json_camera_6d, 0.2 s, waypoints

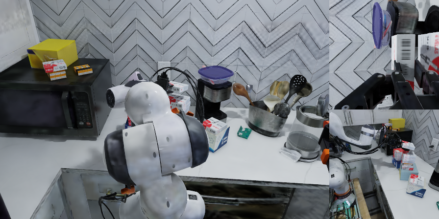R 28 -95 1149, 65 -17 74, -12 94 32, 24. Camera 835, 1 -86 -51
{"arm": {"position": [0.028, -0.095, 1.149], "rotation": [0.748, 0.297, -0.594, -0.121, 0.940, 0.319], "gripper": 0.024}}

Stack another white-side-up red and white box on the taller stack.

{"arm": {"position": [0.026, -0.093, 1.144], "rotation": [0.752, 0.298, -0.588, -0.125, 0.940, 0.316], "gripper": 0.000}}
